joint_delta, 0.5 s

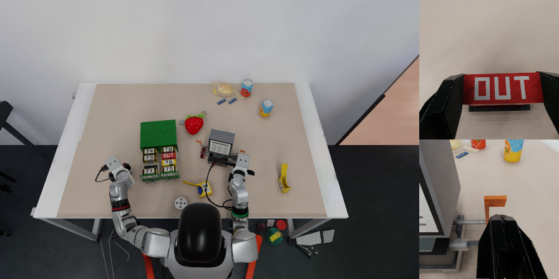R joints -34 -2 -5 -26 15 68 -26, 392 -156 123, 93 -18 -33, -20 -98 0, 0. L joints -26 49 22 6 -77 61 54, 324 394 73, 54 52 -66, 69 -73 -1, 62. Camera -108 -15 1107, 51 1 -86, 5 -100 2

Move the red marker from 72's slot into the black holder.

R531480493467511498524501 L507496494502508492489497
